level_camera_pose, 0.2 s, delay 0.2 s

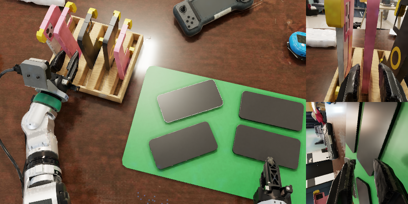R 242 655 74, 18 44 88, -6 90 -44, 24. L -191 633 327, 30 2 95, 95 -3 -30, 27. Camera 705, 0 95 32, 100 0 0
R560664269518544588494590456024 L452658332530502595595497470027

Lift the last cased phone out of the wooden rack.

R560650268495522597519596479044 L449656322530499595595497470036
